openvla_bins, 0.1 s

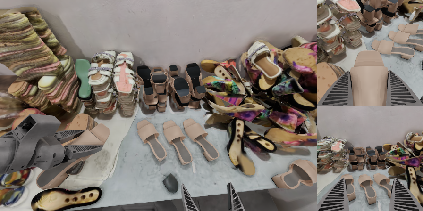R 131 224 321, -3 -57 82, 100 0 4, 119. L -256 130 447, 32 12 94, 81 48 -33, 92. Camera 644, 2 -56 -83

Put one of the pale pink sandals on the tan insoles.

128 128 128 128 128 128 252 110 119 137 124 116 113 110
